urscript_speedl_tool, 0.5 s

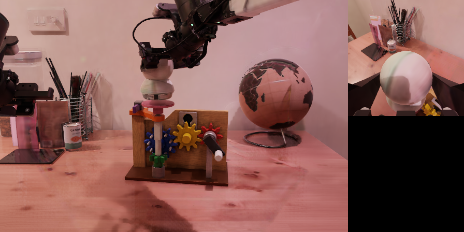R -39 63 750, -52 50 69, 80 0 60, 77. L -288 135 582, 1 57 82, -100 0 2, 30. Camera 350, 0 23 97, 100 0 0

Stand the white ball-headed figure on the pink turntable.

speedl(in_tool([-0.015, -0.001, 0.009, 0.00, -0.02, 0.00]), a=5) # right
rq_move(149) # right
speedl(in_tool([0.000, 0.000, 0.000, 0.00, 0.00, 0.00]), a=5) # left
rq_move(169) # left
